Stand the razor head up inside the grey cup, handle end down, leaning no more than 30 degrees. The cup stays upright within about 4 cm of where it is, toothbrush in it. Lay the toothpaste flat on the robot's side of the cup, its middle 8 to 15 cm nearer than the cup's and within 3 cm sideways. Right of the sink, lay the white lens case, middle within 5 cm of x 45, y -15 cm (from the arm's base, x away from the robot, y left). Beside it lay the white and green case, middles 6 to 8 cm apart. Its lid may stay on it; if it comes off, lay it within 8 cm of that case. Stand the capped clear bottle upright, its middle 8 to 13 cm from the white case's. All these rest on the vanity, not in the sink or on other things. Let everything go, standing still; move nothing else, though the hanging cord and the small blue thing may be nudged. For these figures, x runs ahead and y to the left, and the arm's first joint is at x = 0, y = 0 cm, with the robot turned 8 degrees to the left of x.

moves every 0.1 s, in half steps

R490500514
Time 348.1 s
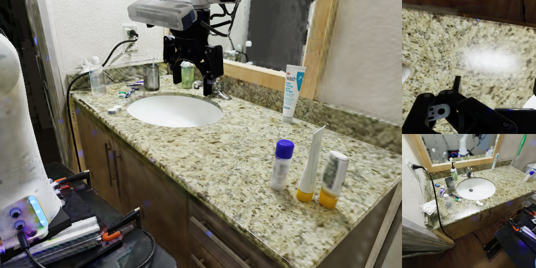C526 R496548397502599512427493568087e392446342

R480500527
R465500550498498499500
R451500569
R441500581500498500500
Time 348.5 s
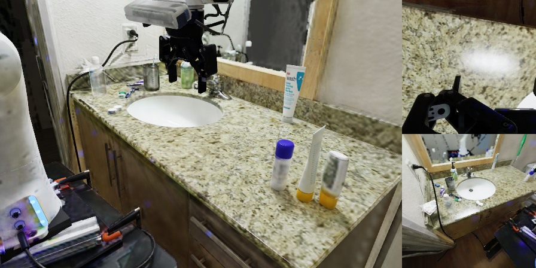C526 R492548404502599510425495566087e392446343

R437498582
R435496579502500501500
R436496577
R436496577502500499500
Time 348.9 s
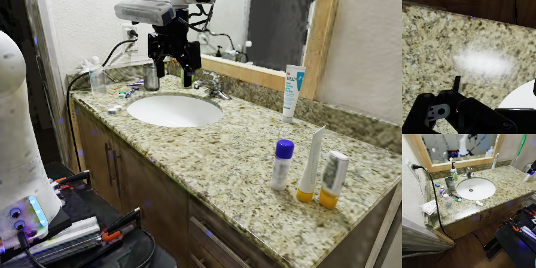C526 R483549416501600509424495565087e393446343

R436496577501500498500
R438496578
R438496578502500499500
R440498578502500501500
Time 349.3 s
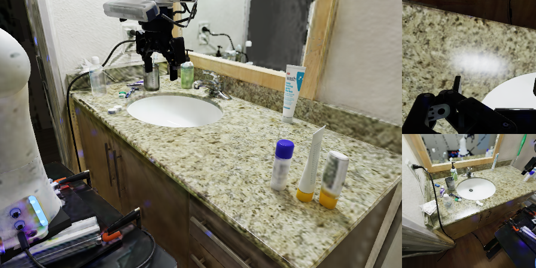C526 R474548427501600508423496564087e393445344

R444500579
R445502582500500500500
R448502585
R450500587500500500500
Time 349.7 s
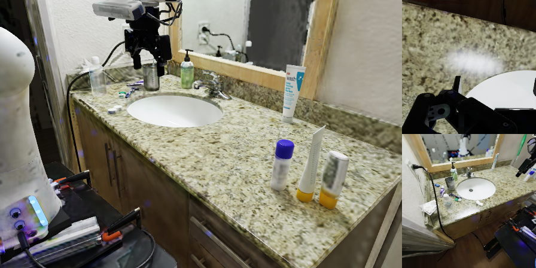C526 R465549437501600508422496563087e394445346

R451500590
R451498590500500500500
R451498590499500502500
R449500591499498502500
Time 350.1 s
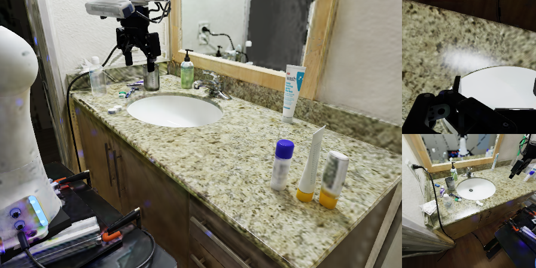C526 R457549449501600507421497561087e397443350

R449500591
R448500593
R448500593499500502500
R448500593
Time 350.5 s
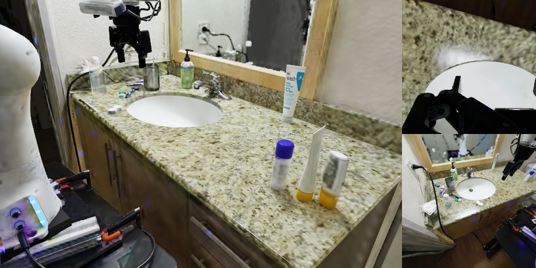C526 R449549460501600506420497560087e400442356

R448500593499500502500
R448502593
R446502595499500504500
R446502595
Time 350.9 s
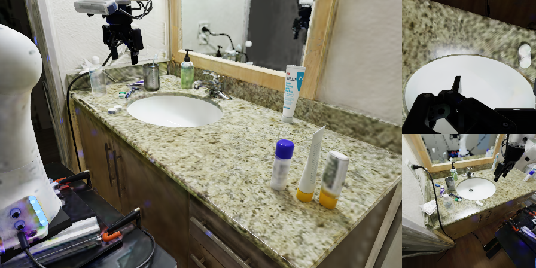C526 R441549472501600505419498559087e403442364

R446502595499500504500
R446502595498500501500
R444500592498498501500
R447500591
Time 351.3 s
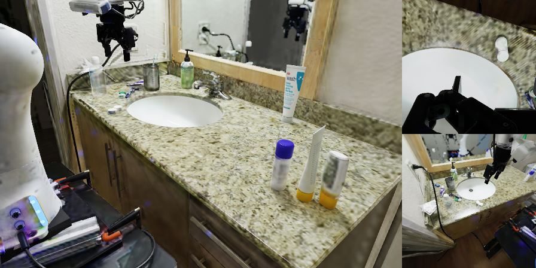C526 R432549484500600506418497558087e406442373

R449500589
R452502586494498498500
R452502586494498498500
R451502584492498500500
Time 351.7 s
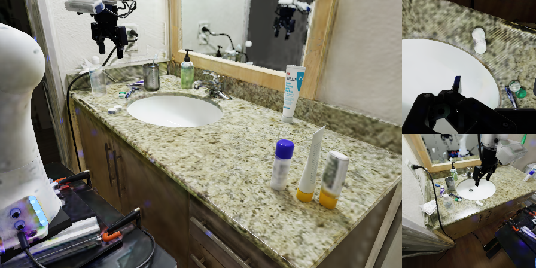C526 R423549496500600506417496556087e409443382

R451500584492498500500
R451500584492498500500
R451500584492498498500
R451500584492500498500
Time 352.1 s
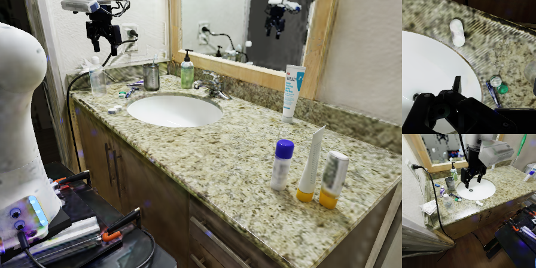C526 R415550508499600505416497554087e412446392

R450500586492500498500
R450500586492500498500
R452500586492498498500
R452502586492498498500
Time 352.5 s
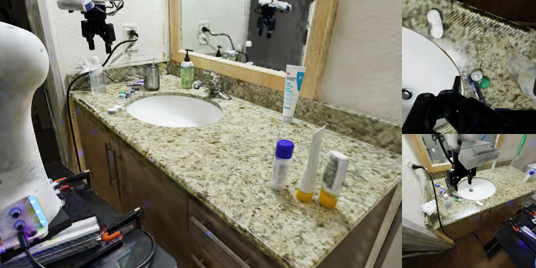C526 R407550519499600504415497553087e413451403

R452502586492498498500
R452504588492500498500
R453504584494500498500
R467504565494500498500
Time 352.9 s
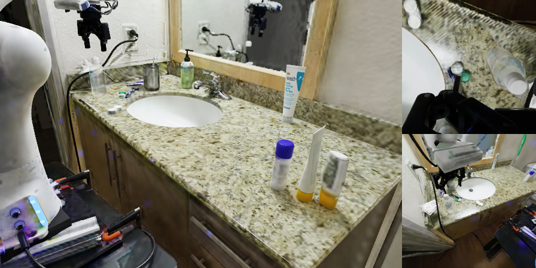C526 R399550530499600503414498552087e413458413

R473508557494500498500
R479508550494500498500
R480508546495502496500
R486506533495502496500
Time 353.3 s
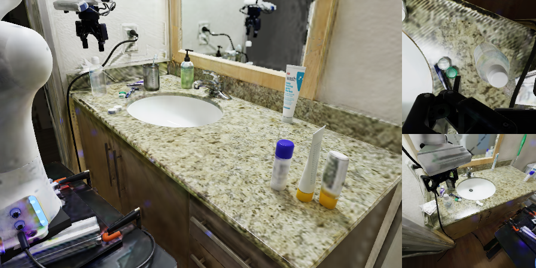C526 R394551537498600502414498551087e413464420

R490510528495502496500
R494512521495502496500
R497512518
R499512516497502495500
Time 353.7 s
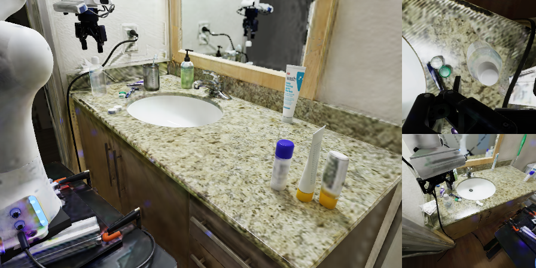C526 R392553540498600501414498551087e412467424

R501510513497502495500
R502512509497502495500
R505514506497502495500
R507514504497502495500
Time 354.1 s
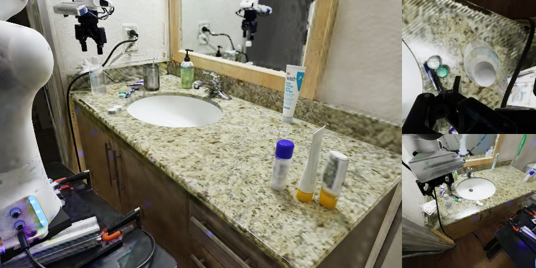C526 R392555541498600501414498551087e412469425

R508510502
R507506504
R507502504
R507500504
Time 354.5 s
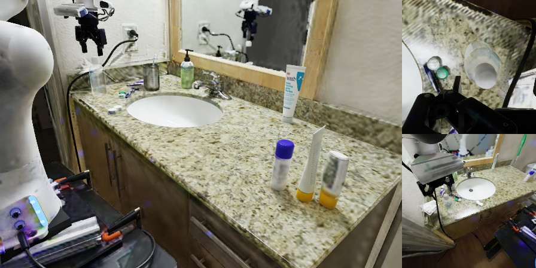C526 R392556541498600500414498551087e412469426

R507500504
R507500504
R505500504
R504500501
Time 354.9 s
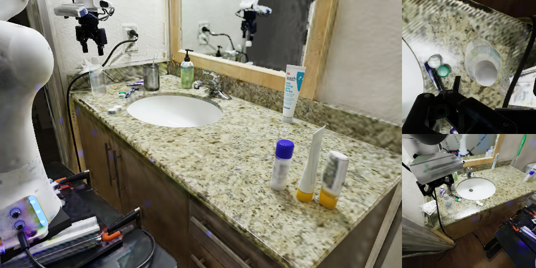C526 R392556542499600501414499551087e412469426

hold
hold
hold
hold
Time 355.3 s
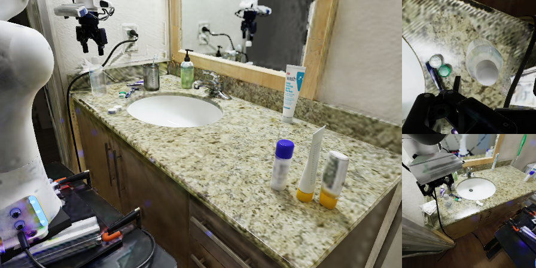C526 R392556542500600500414500552087e411470426

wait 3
R504512493
R511524484
R511542484
R508554486
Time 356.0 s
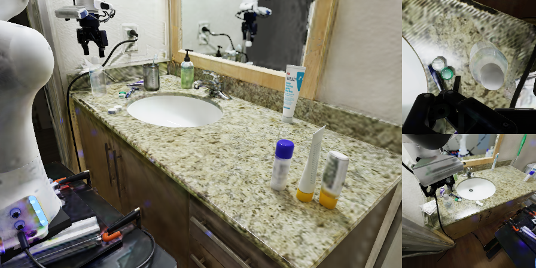C526 R393559540501600498415502552087e412470426

R507558492
R504544495
R502536499
R502530501
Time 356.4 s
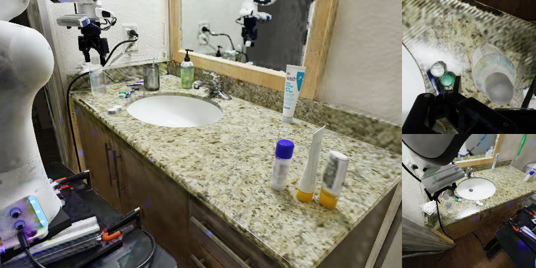C526 R394566539501600497414502552087e412471427

R502528501
R502528501
R502526501
R502524501
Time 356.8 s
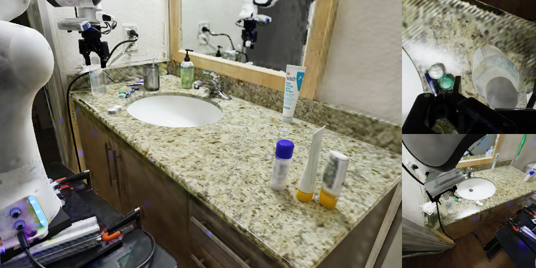C526 R394569539501600497414502552087e412472428

R502524501
R501522502
R501516502
R501512502
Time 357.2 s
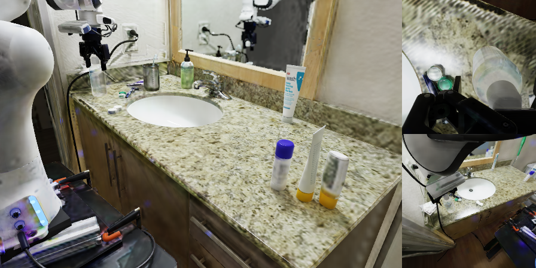C526 R394571539500600497414502552087e412472428

R499508502
R499506502
R499506502
R500506500
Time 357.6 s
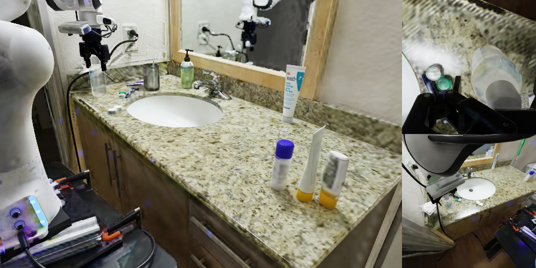C526 R394572540500600498414501552087e412472428

R502504499
R504500495
R504494495
R504492495
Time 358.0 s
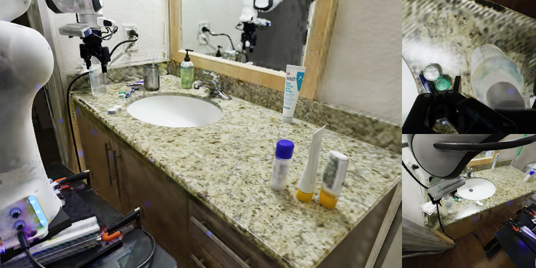C526 R394573540500600500414500552087e412472428

R502490494
R499494496
R497496497
hold
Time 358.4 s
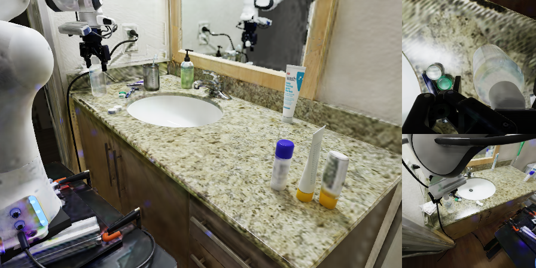C526 R394572539500600500414500552087e412471427

hold
R498502501
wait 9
R499502502498500499460
R499502502498500499460
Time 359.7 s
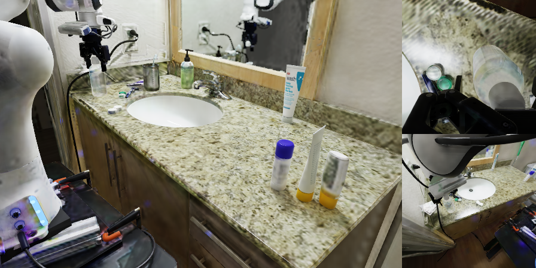C526 R394572539500600500414500552080e413471427

R499502502498500499460
R499502502498500499460
R499502502498500499460
R499502502498500499460
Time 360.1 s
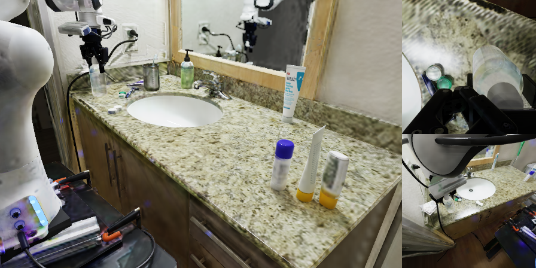C526 R394572539500600500414500552060e413471427

R499502502498500499460
R499502502498500499460
hold
hold
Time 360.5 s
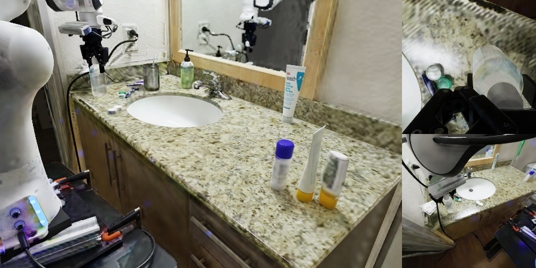C526 R394572539500600499414500552060e413471428

hold
hold
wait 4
R501484498
R501468498
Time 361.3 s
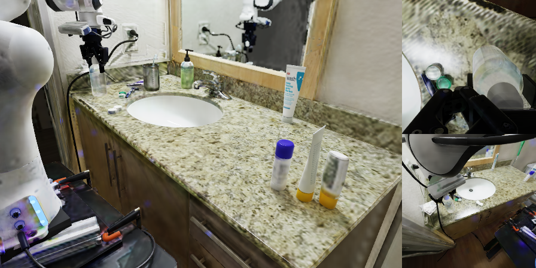C526 R394572539500600499414501551060e412471428

R506440493
R511414491
R528402475
R543400460501502502490
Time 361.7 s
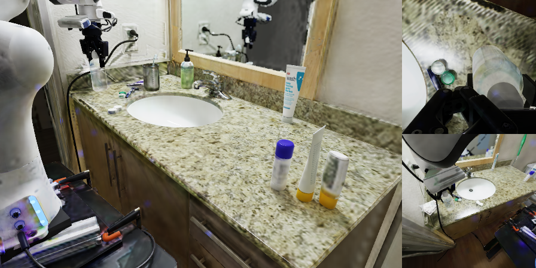C526 R396565540502600499415502552060e412470426

R558416442
R569434428501502504490
R573456415499502504490
R572470408499502504490
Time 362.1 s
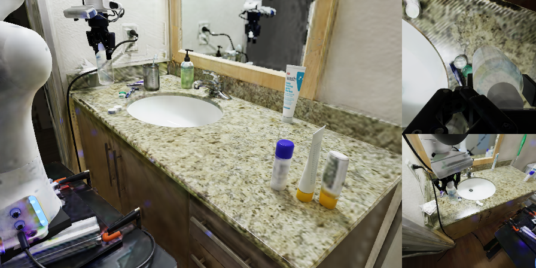C526 R406557534502600498416503555060e415464420

R571478406501502504490
R572482410505502506490
R573482413507502504490
R573482415507502504490
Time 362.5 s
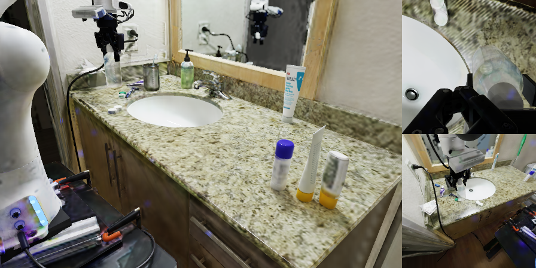C526 R417557524502600496418504557060e417458413

R573482415507502504490
R570482416507502504490
R571482419509502505490
R571482419510504503490
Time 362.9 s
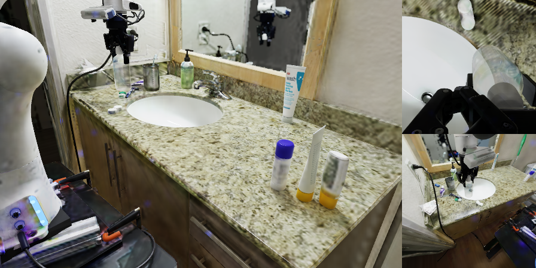C526 R428557514501600495419504559060e418453405

R569482420510504503490
R569482420510504503490
R567482419510502503490
R568482422510502503490
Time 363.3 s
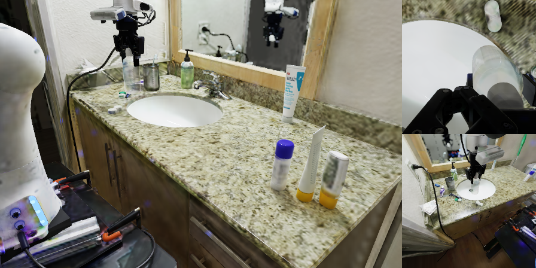C526 R439557505501600495421504561060e419450399

R568484422510502503490
R568484424510504503490
R568484424510504503490
R567484426512504503490
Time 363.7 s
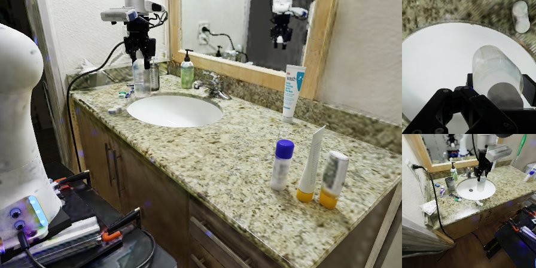C526 R450557495501600495423504563060e419448393

R565484425512502503490
R565484425512502503490
R565484427512502503490
R565484427512504503490
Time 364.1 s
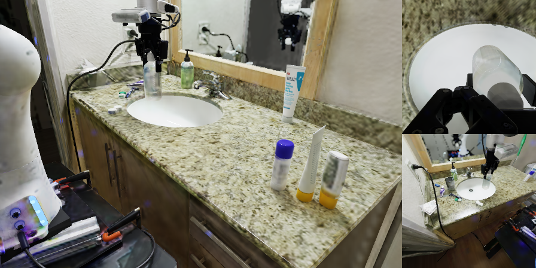C526 R462558486500600495424504565060e419446389

R564484429512504501490
R566484430510504501490
R564484431510502501490
R564486431510502501490
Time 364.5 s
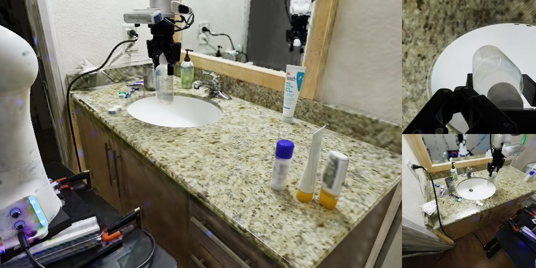C526 R473558477500600494426504568060e420445385

R566486432512502501490
R566486432512502501490
R566486432513504499490
R565486433513504499490
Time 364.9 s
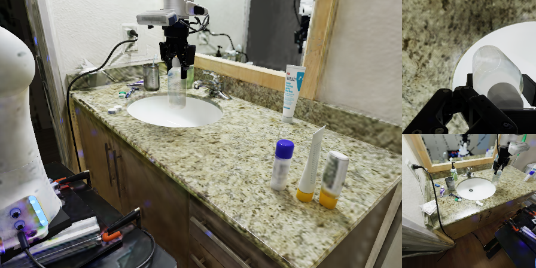C526 R484558467500600494428503569060e421445383

R563486435513504499490
R563486435511502499490
R565486435511502499490
R565486435511502499490
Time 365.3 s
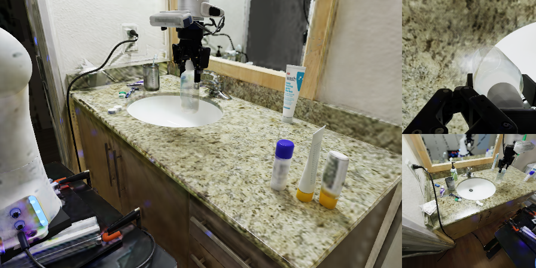C526 R494558458499600495430503572060e423444381

R566486436511502499490
R568486436511502499490
R570488439511502499490
R571488441511502497490
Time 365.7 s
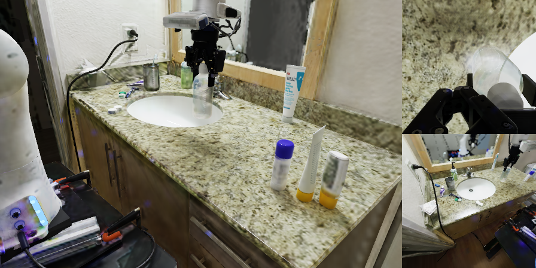C526 R504558448499600495432503573060e424445379

R574488444511502497490
R576488447511502497490
R580490448509502498490
R581492451509502498490
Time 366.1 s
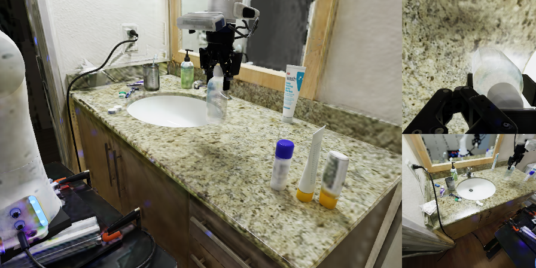C526 R515557438499600496434503575060e427445378

R583496451509502498490
R581500451509504498490
R578510452509504498490
R575518455511502499490
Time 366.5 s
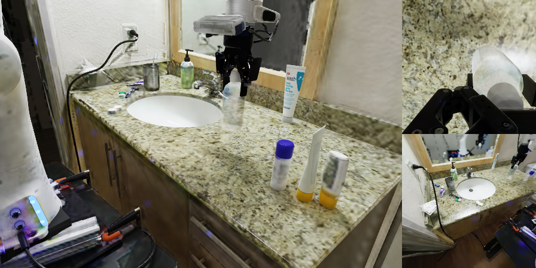C526 R525559429499600495436503577060e431446379

R556516472511500499490
R545524482511500499490
R536528492509500498490
R531530494509500496490
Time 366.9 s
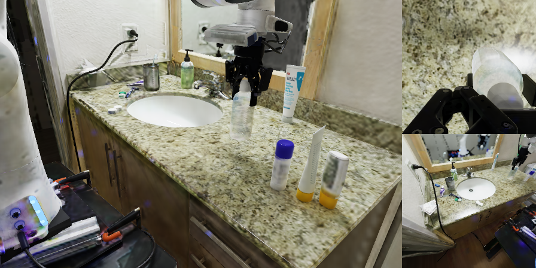C526 R530564425498600495437502578060e435448381

R526518497509498496490
R521516500509498496490
R518512501511498497490
R516510503511500497490
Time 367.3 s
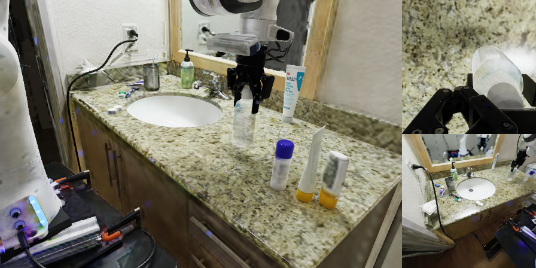C526 R532569425498600495437502578060e438449383

R514510502511500497490
R515506500509498496490
R512506501509498496490
R512506501509498496490
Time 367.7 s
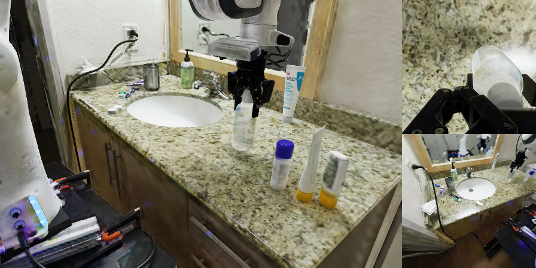C526 R532571425498600495437502578060e439450384

R512506501510498495490
R510506501509500496490
R510506501509500496490
R508506500509500496490
R508506500509500496490
R508506500509500496490
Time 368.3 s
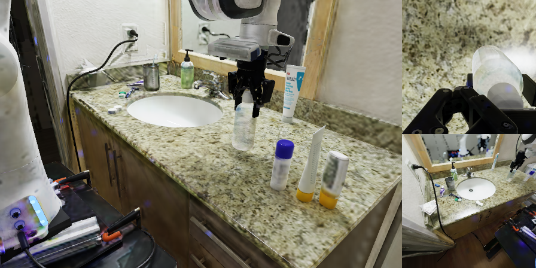C526 R533571425498600496437502578060e439450384

R508506500509500496490
R505506497509498498490
R501506496
R497506495
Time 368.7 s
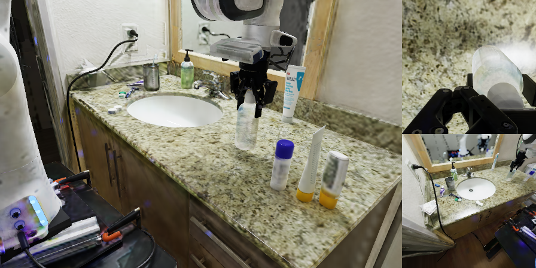C526 R534571425499600499437500578060e439450383

R495506496
R495506496
R495504496
R495504496501500498527
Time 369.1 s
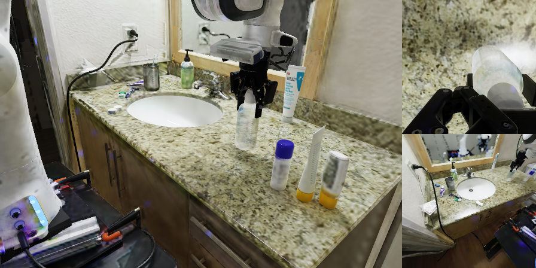C526 R534571425499600500437500577060e439450383

R495504496501500498527
R495504496500500500527
R493500496500500500520
R496476499500500500511
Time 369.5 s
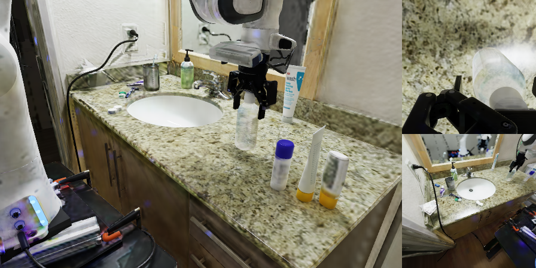C526 R534573425499600499437500578086e439450383

R498456499
R498426501
R496402501
R489386501
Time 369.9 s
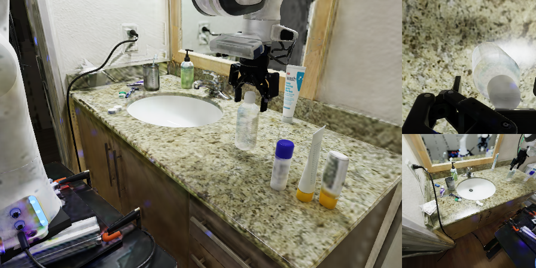C526 R535566426501600501437500577087e437449382

R483378501
R474382509495496503500
R468388516495496503500
R456406531493492502500
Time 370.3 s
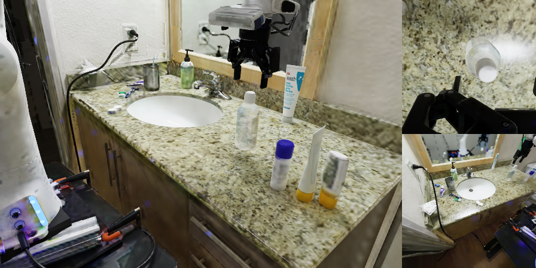C526 R533551429500600503435498576087e432446378

R445422540493492502500
R435450552492490500500
R431470557492490500500
R427490558492490500500
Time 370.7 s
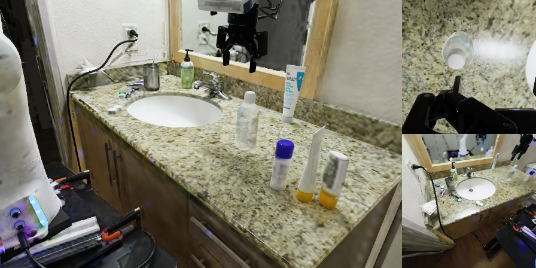C526 R525545439500600504430497572087e428445378

R424504553492490500500
R427508552492492500500
R429510552492492498500
R434508554495492494500
